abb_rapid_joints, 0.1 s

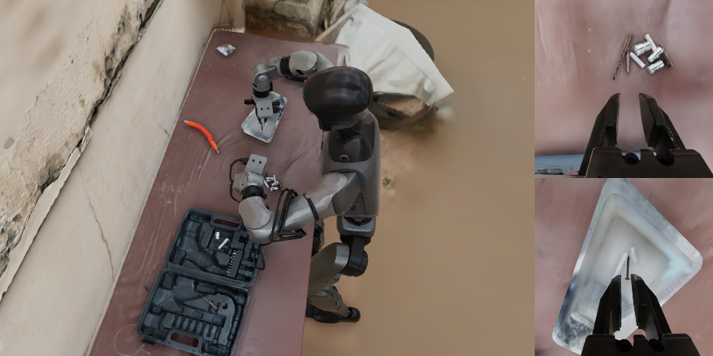R joints -71 -68 87 47 14 -37 61, 266 -284 34, -6 18 -98, 95 31 0, 10. L joints -85 51 -85 -15 -49 42 -31, 228 7 52, -7 -47 -88, -99 14 1, 22. Camera 73 674 1119, 10 -55 -83, -98 -19 1
T_ROB_R: MoveAbsJ [-71.1,-67.5,86.6,46.8,14.1,-37.3,61.5], vmax, fine, tool0;
T_ROB_R: g_MoveTo 10.0;
T_ROB_L: MoveAbsJ [-85.3,50.6,-84.7,-14.8,-49.2,42.0,-31.5], vmax, fine, tool0;
T_ROB_L: g_MoveTo 22.1;

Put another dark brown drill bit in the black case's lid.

T_ROB_R: MoveAbsJ [-72.9,-71.5,86.7,43.2,15.5,-36.3,64.7], vmax, fine, tool0;
T_ROB_R: g_MoveTo 9.1;
T_ROB_L: MoveAbsJ [-84.5,49.9,-83.4,-15.8,-51.4,43.6,-28.4], vmax, fine, tool0;
T_ROB_L: g_MoveTo 22.8;
